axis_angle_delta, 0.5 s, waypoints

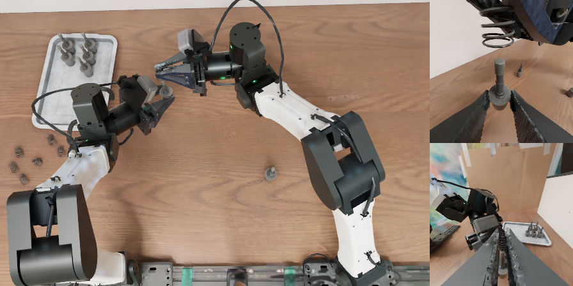R 406 151 249, -9 100 0, 100 9 0, 15. L 401 161 154, 62 -73 -30, -76 -65 0, 26. Camera 24 24 895, 33 3 -94, -1 -100 -3

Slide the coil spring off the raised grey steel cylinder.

right position: -0.2 -0.1 0.8; rotation: 0.89 -0.46 -0.01 0.7; gripper: 0.9
left position: 0.0 0.0 0.0; gripper: 1.5
